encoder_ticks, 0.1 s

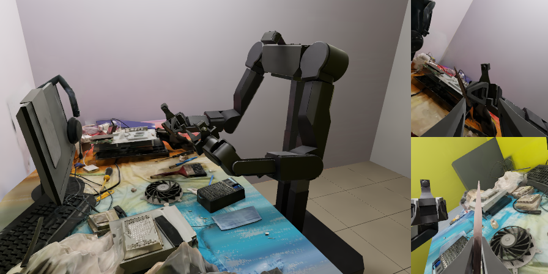R joints -24 9 5 -69 -66 52 49, 504 -67 205, 38 92 1, 82 -33 -47, 8. L joints 18 -13 -9 78 79 -52 -40, 459 80 252, 37 -88 29, -84 -18 51, 35. Camera 719 936 548, -32 -88 -34, -94 34 0
1773,2153,2109,1266,1302,2640,2606,8,2248,1902,1946,2931,2952,1458,1587,35

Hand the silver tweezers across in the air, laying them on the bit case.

1790,2129,2102,1217,1271,2639,2591,0,2286,1911,1913,2864,3003,1410,1574,36
